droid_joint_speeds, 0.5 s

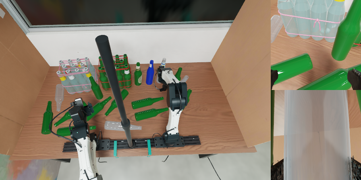R joints 3 114 88 -68 51 -79, 367 -366 154, 0 -77 -63, 99 -7 8, 63. L joints 16 20 26 -32 -1 -1, 215 319 212, 86 28 -43, 30 -95 -1, 90. Camera -200 -23 1008, 55 -1 -84, -4 -100 -1

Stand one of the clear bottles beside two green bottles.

[0.00, 0.00, 0.01, 0.01, 0.00, 0.00, 0.76, 0.00, 0.00, 0.00, 0.00, 0.00, 0.00, 0.01]
